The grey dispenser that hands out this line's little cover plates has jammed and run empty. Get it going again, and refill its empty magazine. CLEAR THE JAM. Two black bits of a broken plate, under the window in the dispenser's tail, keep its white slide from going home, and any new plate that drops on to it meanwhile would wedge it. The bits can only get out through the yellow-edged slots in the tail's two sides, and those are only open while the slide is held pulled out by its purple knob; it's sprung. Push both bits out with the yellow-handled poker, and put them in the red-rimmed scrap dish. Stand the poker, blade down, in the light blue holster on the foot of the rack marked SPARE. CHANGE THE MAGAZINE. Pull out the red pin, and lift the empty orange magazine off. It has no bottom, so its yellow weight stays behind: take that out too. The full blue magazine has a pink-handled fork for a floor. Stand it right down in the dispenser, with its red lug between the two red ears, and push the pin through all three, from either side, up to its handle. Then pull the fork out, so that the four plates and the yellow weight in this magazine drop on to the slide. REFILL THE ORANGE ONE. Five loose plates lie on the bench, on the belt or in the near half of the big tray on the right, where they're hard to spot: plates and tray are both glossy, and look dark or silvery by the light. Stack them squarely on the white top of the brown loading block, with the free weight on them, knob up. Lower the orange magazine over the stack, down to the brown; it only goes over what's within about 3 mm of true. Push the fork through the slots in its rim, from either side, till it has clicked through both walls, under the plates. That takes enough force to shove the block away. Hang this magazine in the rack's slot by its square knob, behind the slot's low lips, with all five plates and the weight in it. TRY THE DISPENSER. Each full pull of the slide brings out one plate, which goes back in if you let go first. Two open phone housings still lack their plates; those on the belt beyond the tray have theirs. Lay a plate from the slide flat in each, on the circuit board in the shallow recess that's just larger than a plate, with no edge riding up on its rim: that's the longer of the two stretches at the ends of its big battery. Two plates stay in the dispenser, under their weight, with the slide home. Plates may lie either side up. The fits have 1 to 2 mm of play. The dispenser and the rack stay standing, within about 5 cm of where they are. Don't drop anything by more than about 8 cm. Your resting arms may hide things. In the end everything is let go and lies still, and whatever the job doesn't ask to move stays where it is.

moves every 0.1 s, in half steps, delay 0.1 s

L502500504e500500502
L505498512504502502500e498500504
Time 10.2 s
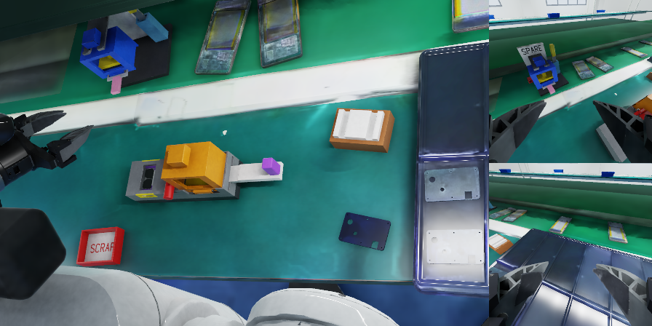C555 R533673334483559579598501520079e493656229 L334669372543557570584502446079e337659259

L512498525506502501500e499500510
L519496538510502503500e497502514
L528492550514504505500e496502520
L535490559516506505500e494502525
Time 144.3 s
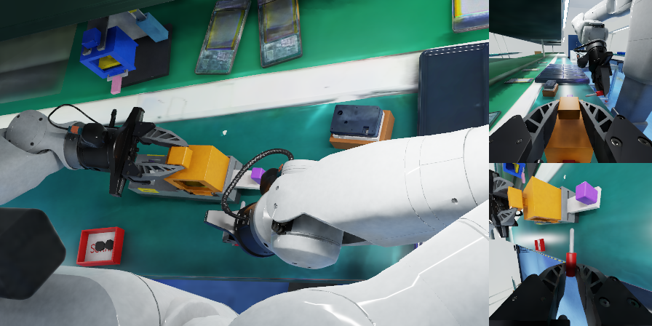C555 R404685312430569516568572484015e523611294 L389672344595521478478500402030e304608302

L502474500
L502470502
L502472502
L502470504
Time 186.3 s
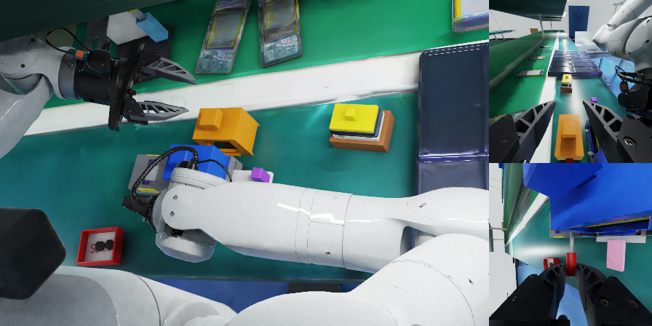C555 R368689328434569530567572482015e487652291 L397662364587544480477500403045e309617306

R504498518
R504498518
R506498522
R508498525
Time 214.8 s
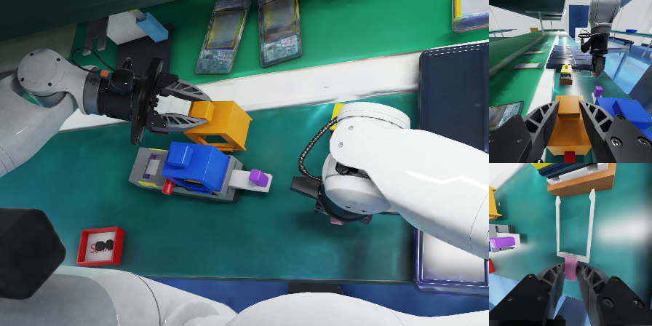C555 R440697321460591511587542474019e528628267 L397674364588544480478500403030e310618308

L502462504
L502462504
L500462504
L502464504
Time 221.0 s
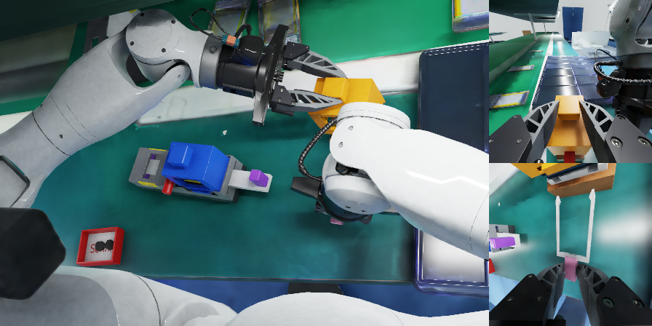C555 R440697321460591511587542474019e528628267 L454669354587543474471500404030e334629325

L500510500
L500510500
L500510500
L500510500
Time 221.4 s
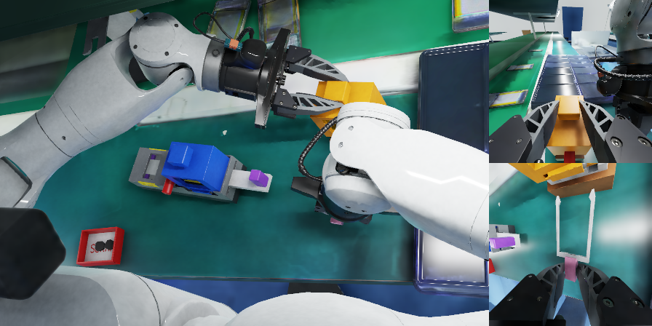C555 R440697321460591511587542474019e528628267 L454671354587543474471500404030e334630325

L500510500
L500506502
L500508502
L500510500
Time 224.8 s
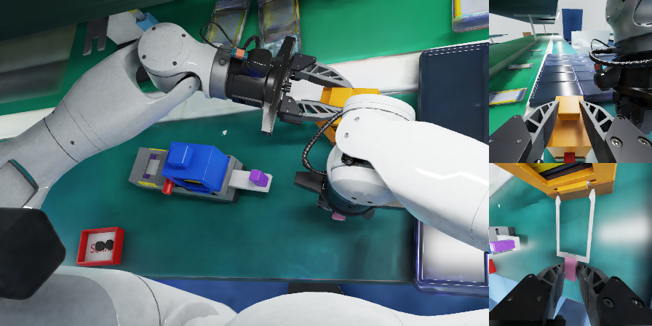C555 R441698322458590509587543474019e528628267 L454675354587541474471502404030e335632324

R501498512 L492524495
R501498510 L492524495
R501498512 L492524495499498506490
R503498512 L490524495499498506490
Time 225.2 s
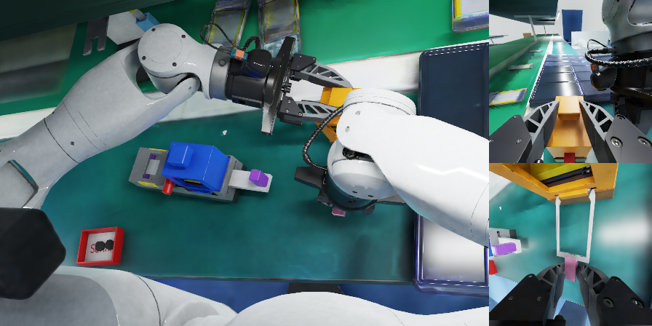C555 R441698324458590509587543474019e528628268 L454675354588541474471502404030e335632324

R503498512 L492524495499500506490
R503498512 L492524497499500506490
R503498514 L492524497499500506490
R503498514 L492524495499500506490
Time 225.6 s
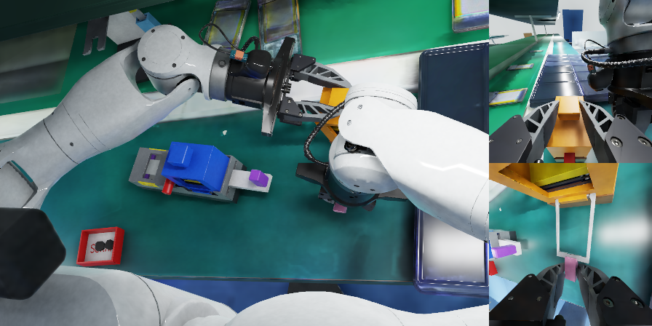C555 R442698325458590509587543474019e528628269 L454675354588541475472502404030e335632324

R503498512 L492524495499500506490
R503498508 L492524497499500506490
R500498504 L492524497499500506490
L492524495499500506490
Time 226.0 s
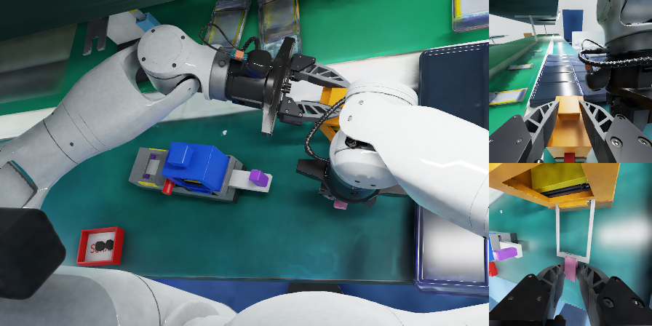C555 R442698327458590509587543474019e527628270 L454675354588541475472502404030e335632324

L492524495499500506490
L492524497499500506490
L492524497499500506490
L492524495499500506490
L492524495499500506490
L492524497499500506490
L492524497499500506490
L492524495499500506490
L492524495499500506490
R503500512 L492524497499500506490
R508500521 L492524497499500506490
R510500525 L492524495499500506490
R508500523500498500490 L492524495499500506490
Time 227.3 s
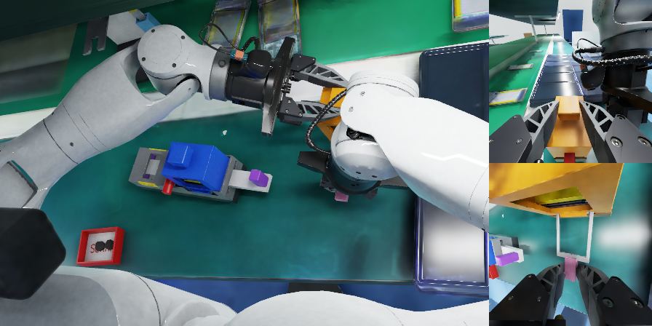C555 R443697330458590510587543474019e527628271 L454675354588541475472502404030e335632324

R505502516 L492524497499500506490
R505502514 L492524497499500506490
R505502514 L492524495499500506490
R505500516 L492524495499500506490
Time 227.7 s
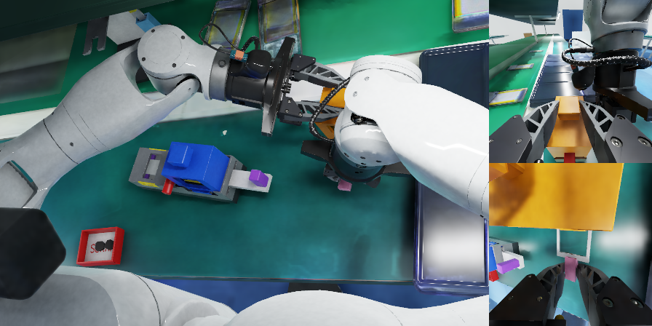C555 R444697334458590510587543475019e526629273 L454675354588541475472502404030e335632324

R503500514 L492522497499500506490
R503500514 L492522497499500506490
R503502508 L492524495499500506490
R503502508 L492524495499500506490
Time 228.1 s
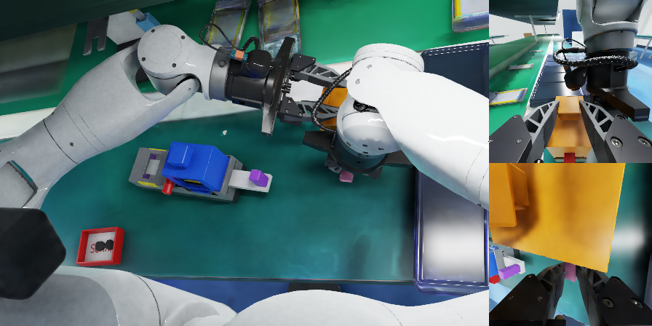C555 R445697337458590510587543475019e526629274 L454675354588541475472502404030e335632324

R503500508 L492524497499500506490
R503500506 L492524497499500506490
R503500508 L492524495499500506490
R505500510 L492524495499500506490
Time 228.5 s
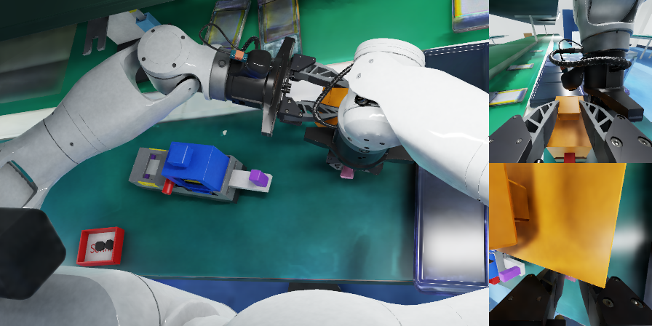C555 R445697338458590509587543475019e525629275 L454675354588541475472502404030e335632324

R505500512 L492524495499500506490
R503500506 L492522495499500506490
R503500506 L492524495499500506490
R503500508 L492524497499500506490
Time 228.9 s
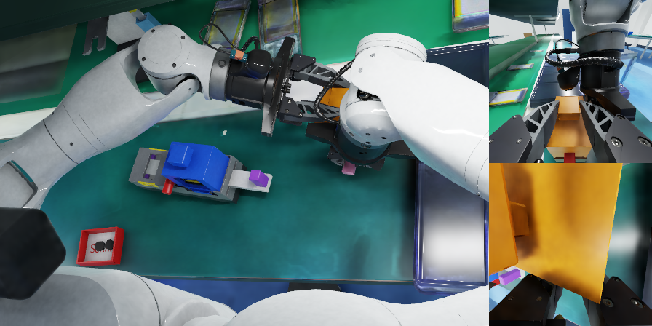C555 R446697339458590509587543475019e525629276 L454675354588541475472502404030e335632324

R505498510 L492524497499500506490
R505498506 L492522495499500506490
R505498508 L492522495499500506490
R505498512 L492524495499500506490
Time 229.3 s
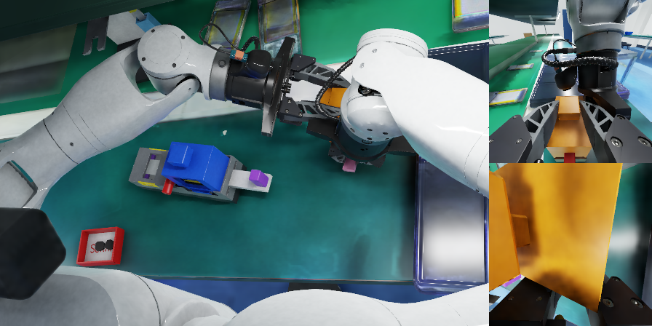C555 R446697340458590509587543475019e525629276 L454675354588541475472502404030e335632324

R507498513 L492524495499500506490
R505498510 L492524495499500506490
R505498510 L492524495499500506490
R507498511 L492524495499500506490
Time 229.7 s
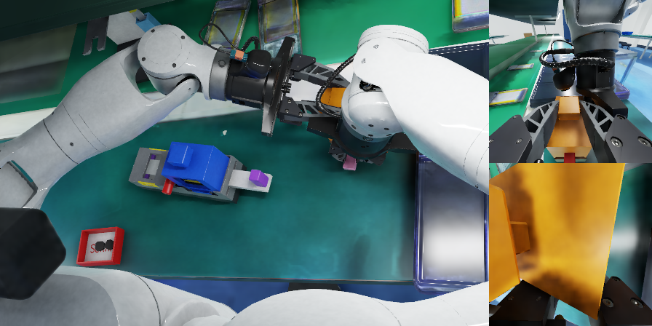C555 R446697341457590508587543475019e524629277 L454675354588541475472502404030e335632324

R507498511 L492524495499500506490
R507498511 L492524495499500506490
R507498511 L492524495499500506490
R507498511 L492524495499500506490
R507498511 L492524495499500506490
R507498511 L492524495499500506490
R507498511 L492524495499500506490
R507498511 L492524495499500506490
R507498511 L492524495499500506490
R507498511 L492524495499500506490
R507498511 L492524495499500506490
R507498511 L492524495499500506490
R507498511 L492524495499500506490
R505498506 L492520497499500506490
R500500502 L494516497499500506490
R500500502502502498514 L496512498499500506490
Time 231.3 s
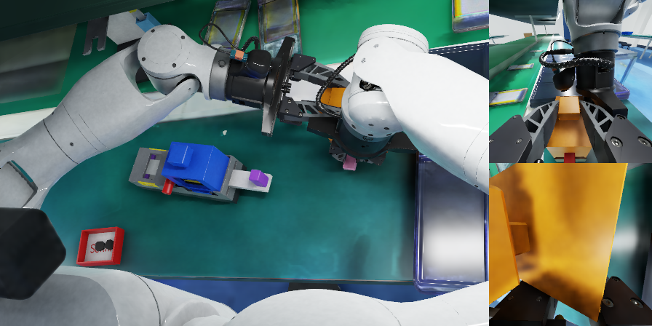C555 R446698341458590509587543475019e524629277 L454675354588541475472502404030e335632324

R502500502502500498514 L498510498
R502500502502500500512 L498508498
L500506498
R501498486 L500506498
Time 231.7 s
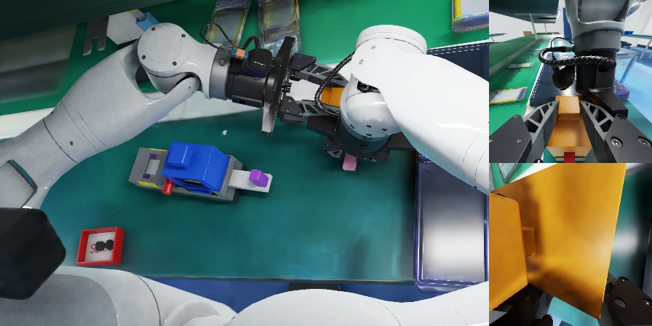C555 R447697342458590510587543475032e525629277 L454675354587542475472501404030e335632324

R500494476 L500506498
R500490474 L498506498
R500492476 L498506498
R500492478 L500506498
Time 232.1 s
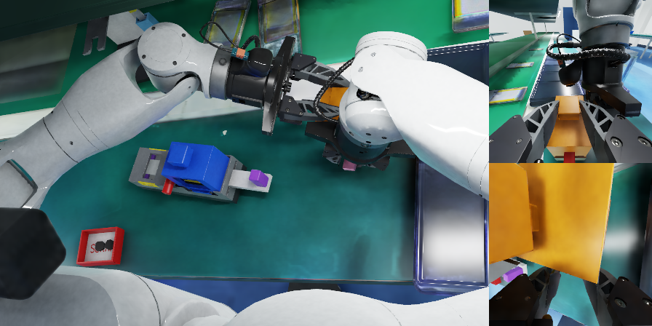C555 R446695338458590510587543476032e526628275 L455675354587542475472501404030e335631324

R501496484 L500506498
R499498486498500500495 L498506498
R499498484498500500495 L498506498
R498498482 L500506498
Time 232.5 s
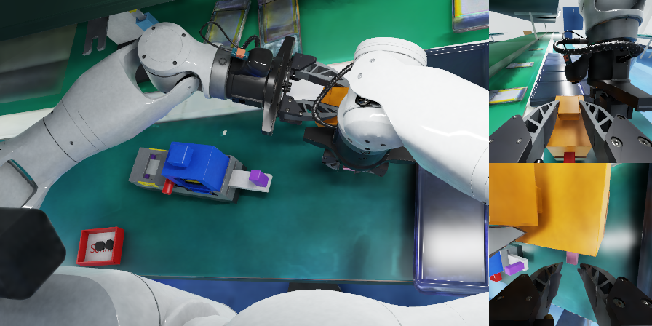C555 R446694336458590510587543475029e527627273 L455675354587542475472501404030e335631324

R501498484 L500506498
R501498484 L498506498
R501498486 L498506498
R499500486 L500506498
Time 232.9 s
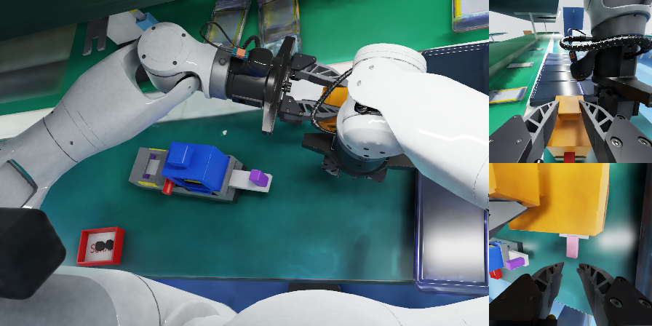C555 R446693333458590510587543476027e528626272 L455675354587542475472501404030e335631324

R499500488 L500506498
R499498488 L498506498
R501498488 L498506498
R501500490 L500506498
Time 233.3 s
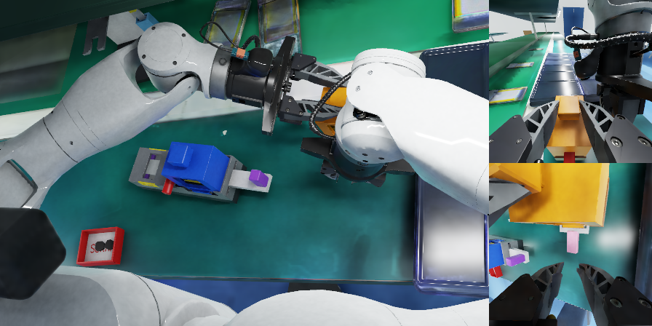C555 R446693332458590510587543476027e528626271 L455675354587542475472501404030e335631324

R499500490 L500506498
R499500490 L498506498
R499500488 L498506498
R499500488 L500506498
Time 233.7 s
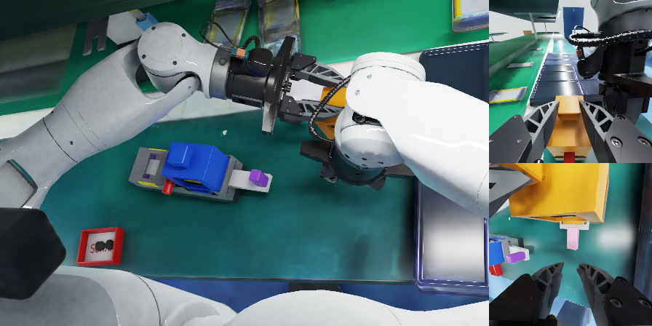C555 R446692330458590510587543475027e529625270 L455675354587542475472501404030e335631324

R499498486 L500506498
R501500490 L498506498
R501500494 L498506498
R500502496 L500506498
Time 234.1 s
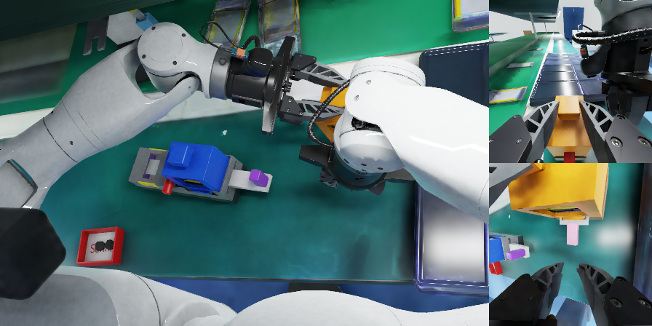C555 R445692329458590510587543475027e529625269 L455675354587542475472501404030e335631324

L500506498
L498506498
L498506498
L500506498
L500506498
L498506498
L498506498
L500506498
L500506498
L498506498
L498506498
L500498498
L500490500
L500482500
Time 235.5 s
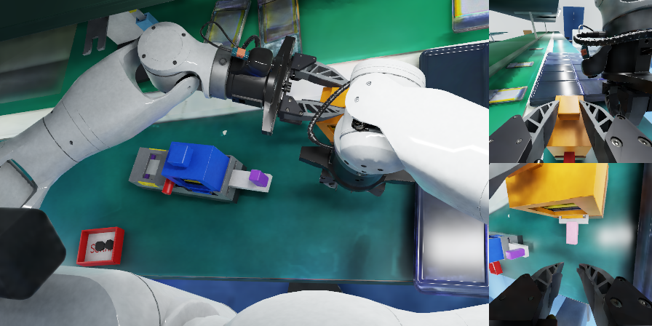C555 R445692328458590509587543475027e529625269 L454675354587543475472500404030e335631324

L502474500
L504464502
L504458504
L505454506
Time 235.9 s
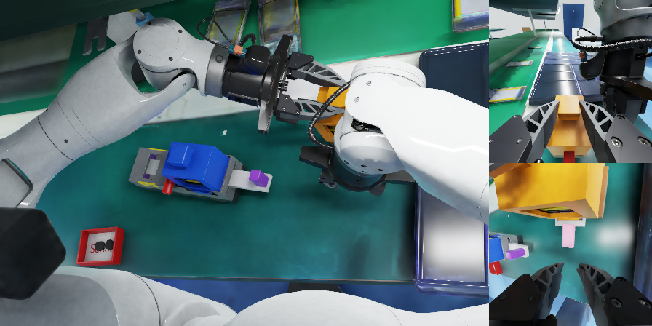C555 R445692328458590509587543475027e529625269 L454673354586544474472499404030e334630325

L507460505
L506460503
L504458502
L504466504
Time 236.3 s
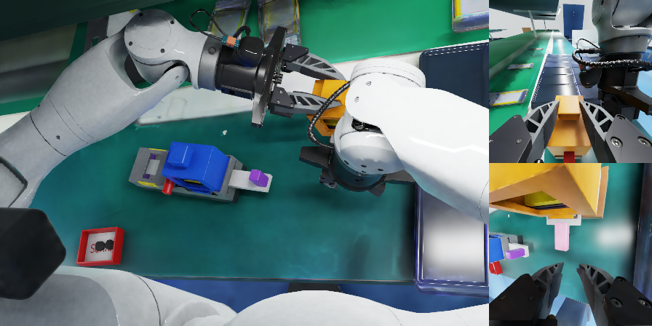C555 R445692328458590509587543475027e529625269 L454668354586544474472499404030e333629325

L506478503
L504484504
L504486504
L504486504
L504486504
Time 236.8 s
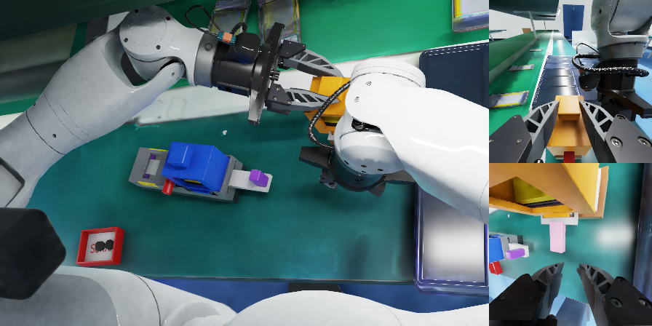C555 R445692328458590509587543475027e529625269 L454666354586544474472500404030e333628325

L504488502
L504492500
L504494500
hold
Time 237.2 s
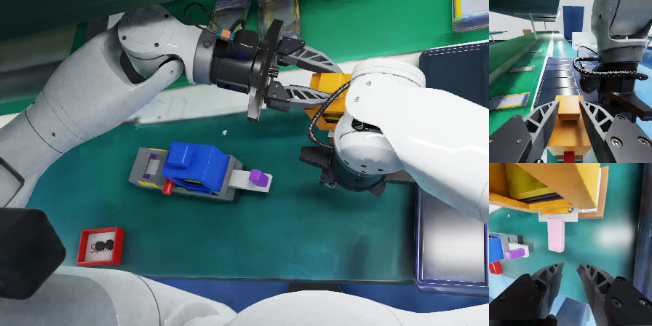C555 R445692328458590509587543475027e529625269 L454665354586543475472500404030e333628326

hold
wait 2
L499498506498496498490e498504496
L496494524495484492490e489510485
L486492549493468485490e475518470
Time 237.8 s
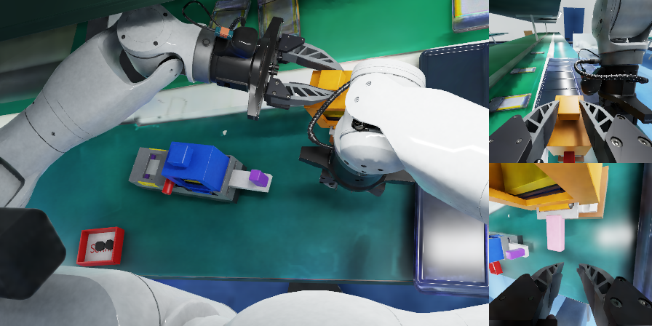C555 R445692328458590509587543475027e529625269 L455663356588541477474500403030e332628325

L470492571492454481490e464524455
L452494589490444481490e457524446
L428498599488438483490e453520440
L405506603489436487490e452514436
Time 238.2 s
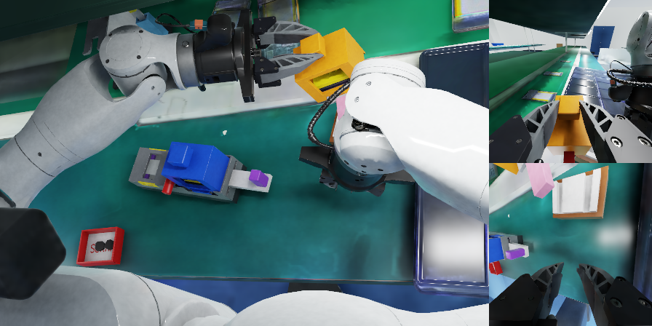C555 R445692328458590509587543475027e529625269 L448661372596528508509496401030e325632316

L388514596489436491490e454508436
L383518583489442493490e459502439
L391520562490450497490e463496449
L410518544492462499490e473494462
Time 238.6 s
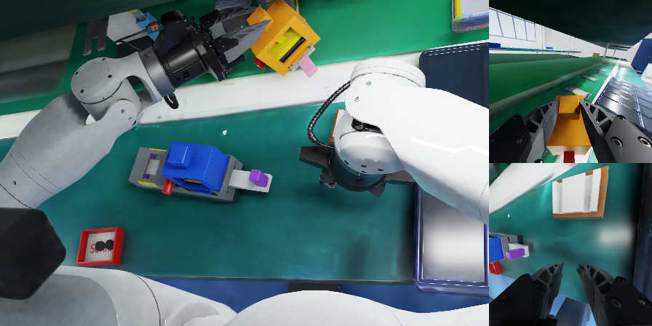C555 R445692328458590509587543475027e529625269 L423663394583524550554486417030e316633304

L446510523496478500490e484496477
L477506508498492500490e493498491
L496504498
L498504498
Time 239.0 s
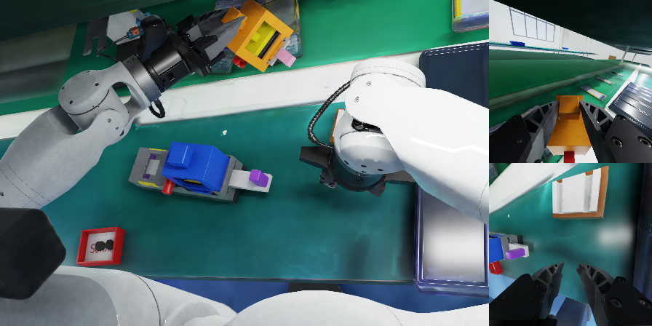C555 R445692328458590509587543475027e529625269 L416664397578525557562484423030e314633300

L498504500
L496504500
L496504500
L498504498
hold
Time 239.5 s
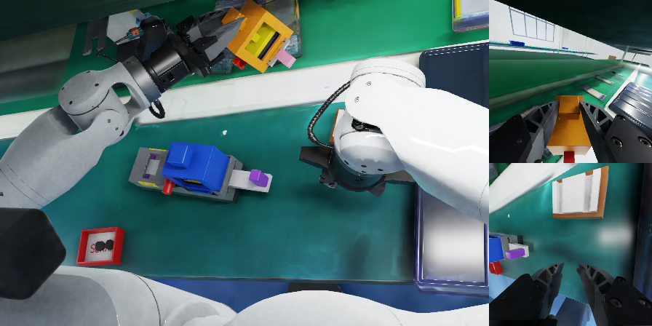C555 R445692328458590509587543475027e529625269 L416664397578525557562484423030e313633300

hold
L492502503500496500490e498500496
L469506511498488500490e493498487
L435514520496478500490e484496473
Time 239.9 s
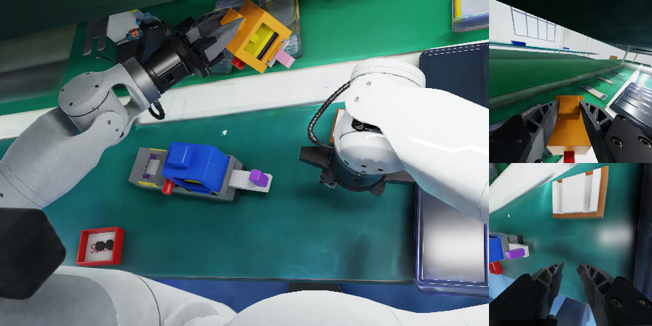C555 R445692328458590509587543475027e529625269 L414665397577525559564484424030e313633299

L402520525494470503490e476492460
L376528525492462505490e472486450
L353528523493456507490e469478446
L341528514493454509490e467470445
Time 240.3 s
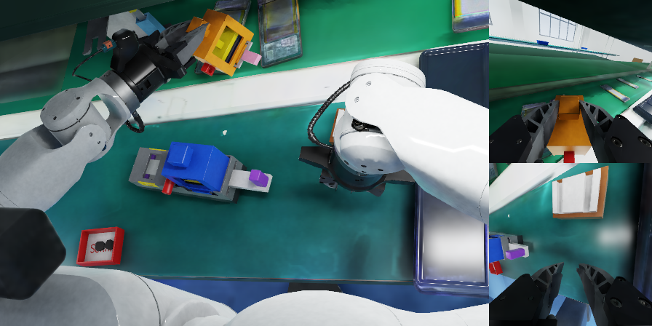C555 R445692328458590509587543475027e529625269 L393669403560530575580483443030e308630291

L336522504493454511490e467462449
L339516496493456513490e470456454
L351508491493460515490e473452462
L366500488495464516490e477450472
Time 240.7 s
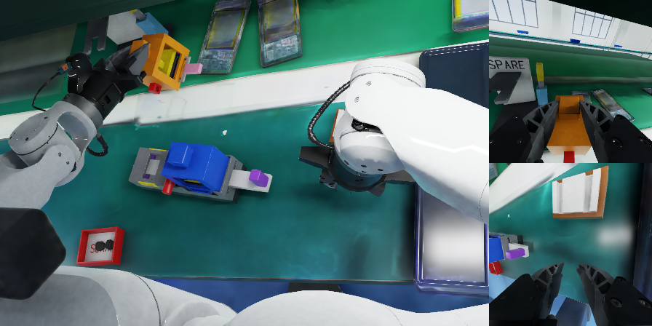C555 R445692328458590509587543475027e529625269 L359673404530537588596488473030e302623282

L388494486495470516490e482452481
L412494486497474514490e485458489
L437492488497480510490e490466495
L459496490497488508490e494474499
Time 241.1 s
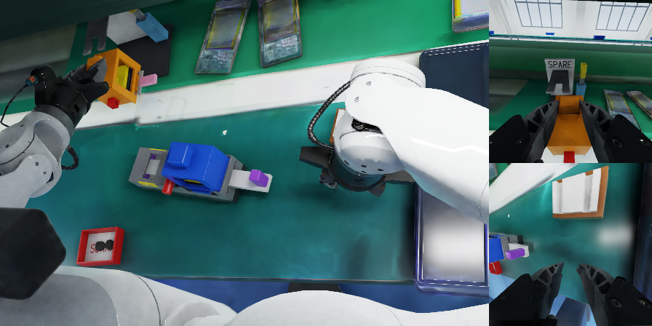C555 R445692328458590509587543475027e529625269 L337672402506541591600498495030e299614278

L478496496499494506490e496484500
L492500497e498494500
hold
hold
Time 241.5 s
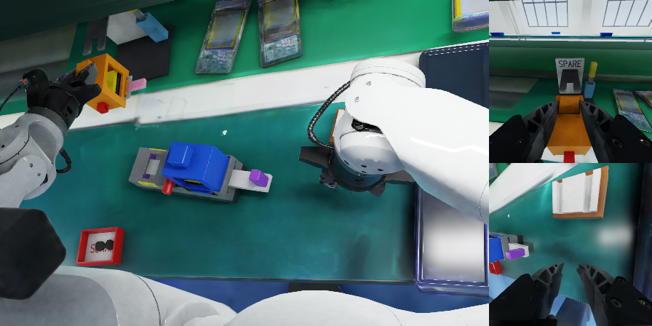C555 R445692328458590509587543475027e529625269 L333671401500542591600501499030e298611278

hold
hold
L501498512
L502498524498500498490
L498498526
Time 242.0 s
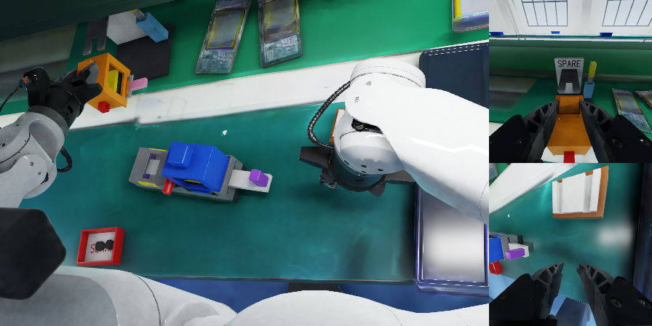C555 R445692328458590509587543475027e529625269 L333671402501543590600500499030e298611279

L498498526
L498500528
L498500522
L498498522
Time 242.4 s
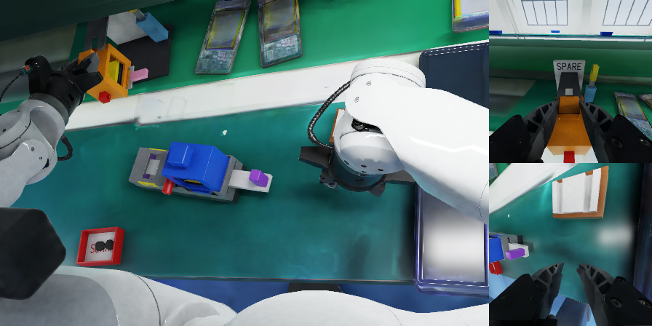C555 R445692328458590509587543475027e529625269 L333671407501543590600500499030e299614282

L500502522
L500500524
L499500514
L497500512
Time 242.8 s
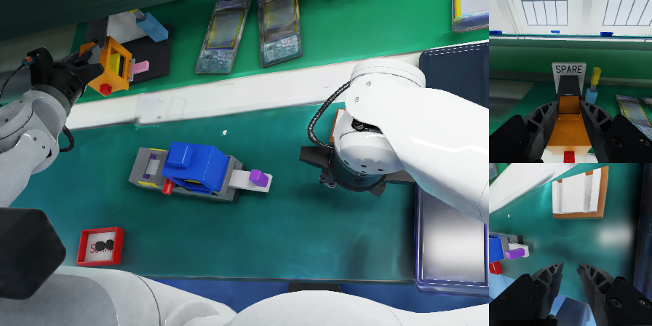C555 R445692328458590509587543475027e529625269 L333671411501543590600500499030e301619283

L499502514
L499502516
L499500516
L499500512
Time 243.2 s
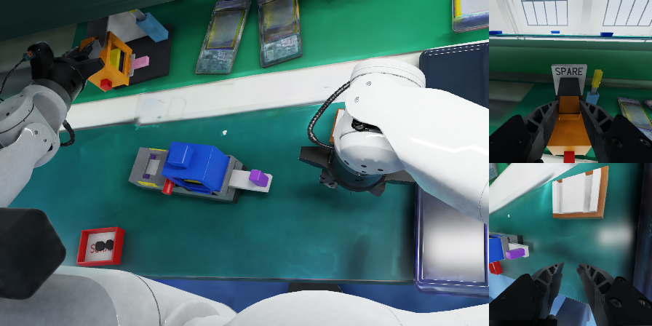C555 R445692328458590509587543475027e529625269 L333671414501543590600500499030e302621285

L499500510
L499502510
L499502510
L499502510
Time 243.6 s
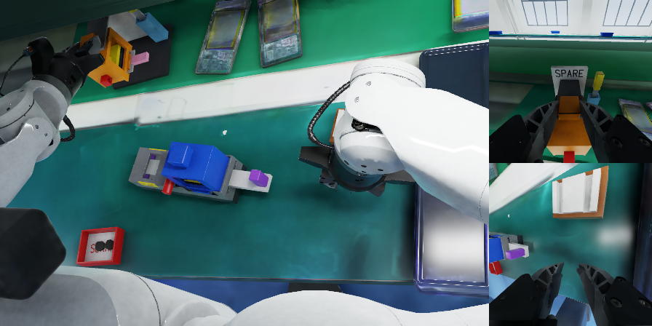C555 R445692328458590509587543475027e529625269 L333671416501543590600500499030e303623286

L499502510
L499502510
L501502510
L501502508
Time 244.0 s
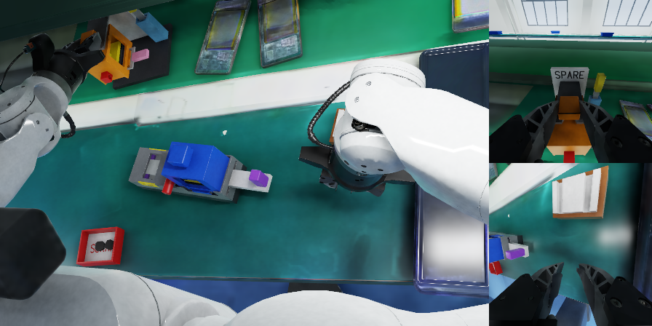C555 R445692328458590509587543475027e529625269 L333671418501543590600500499030e304625287

L501502506
L499502508
L501502506
L500504504
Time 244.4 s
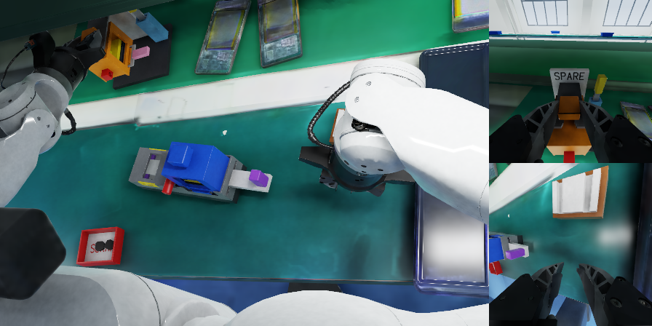C555 R445692328458590509587543475027e529625269 L333671420501543590600500499030e305626288

L500510500
L500508500
L500504500
hold
